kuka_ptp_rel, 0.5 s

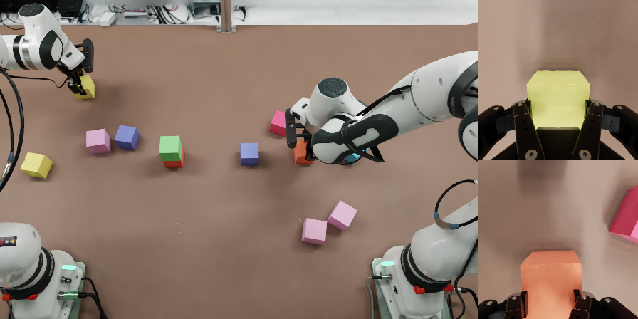R joints 8 13 25 -144 -14 156 -46, 383 -266 42, 0 0 -100, 100 1 0, 48. L joints 5 36 -6 -102 4 139 80, 660 535 39, 1 -2 -100, -99 -13 -1, 58. Camera -147 -18 1094, 43 -2 -90, -2 -100 1

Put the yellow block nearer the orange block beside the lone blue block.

R: PTP_REL {A1 0.18, A2 1.29, A3 -0.50, A4 0.25, A5 -1.53, A6 0.90, A7 0.93}
R: GRIP(87.9)
L: PTP_REL {A1 -6.95, A2 -9.26, A3 -4.16, A4 -8.01, A5 0.90, A6 -1.68, A7 -10.92}
L: GRIP(18.2)
